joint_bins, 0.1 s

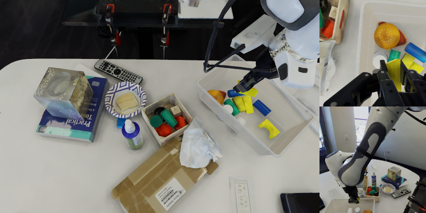R joints 36 40 -1 -106 -9 133 -3, 484 307 169, -12 -24 -96, -69 72 -10, 22. Camera 810 64 687, -45 0 -89, 1 100 0

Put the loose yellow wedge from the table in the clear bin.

130 135 127 137 127 129 131 0
